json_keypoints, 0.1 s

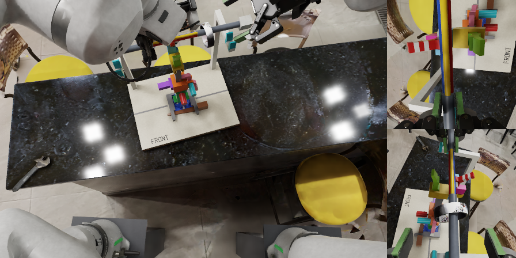R 518 -57 397, -12 81 -58, 93 29 22, 83. L 464 137 378, 25 9 -96, -91 -31 -27, 15. Camera 75 5 917, 32 2 -95, 4 -100 -1
{"right": {"points": [531.8, -154.5, 466.3, 470.0, -72.5, 385.7, 565.6, -42.4, 408.6]}, "left": {"points": [433.3, 126.6, 493.6, 447.9, 131.5, 373.3, 479.6, 142.1, 382.6]}}

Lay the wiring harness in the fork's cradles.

{"right": {"points": [531.8, -154.5, 466.3, 470.1, -72.4, 385.7, 565.5, -42.4, 408.6]}, "left": {"points": [427.8, 139.5, 480.6, 449.7, 138.6, 362.2, 468.1, 144.5, 367.3]}}
